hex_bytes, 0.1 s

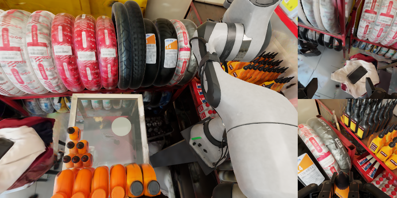R 404 353 542, 37 74 56, 87 -6 -49, 26. L -615 307 1, -20 89 42, 88 -3 48, 89. Camera 876, 20 86 48, 97 -23 0

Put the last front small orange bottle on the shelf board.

81687F8327897EA870FFE800800800800800800000
